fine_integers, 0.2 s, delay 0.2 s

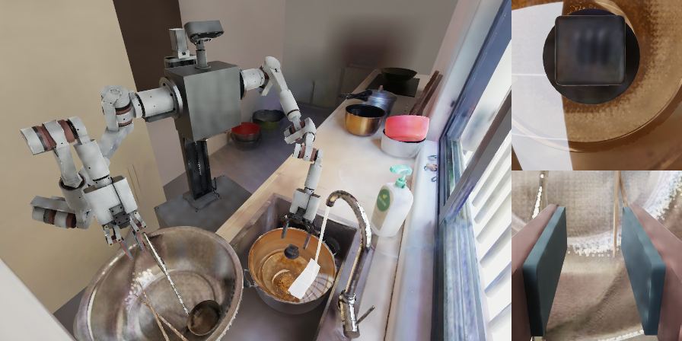R 475 -536 195, 24 1 -97, 0 -100 -1, 25. L 638 -95 10, 11 -40 -91, -97 -26 0, 77. Camera 979 -579 713, -61 55 -56, 67 74 0
47549,-53559,19466,-31096,26,-3861,2460,63829,-9460,976,22508,-17280,4970,7721

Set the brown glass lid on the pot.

47556,-53563,19469,-31096,19,-3859,2484,63701,-9345,1505,22514,-17245,4995,7820
